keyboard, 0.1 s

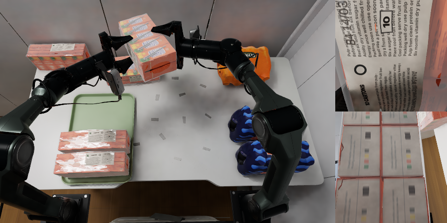R -19 554 479, -94 18 30, 11 96 -25, 99. L -98 541 447, 81 7 58, 9 97 -24, 69. Camera 862, 2 92 40, 100 -2 0

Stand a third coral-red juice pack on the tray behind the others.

R> d14 r3 s5 L> a1 f9 s1 k1 q2 j2 x41
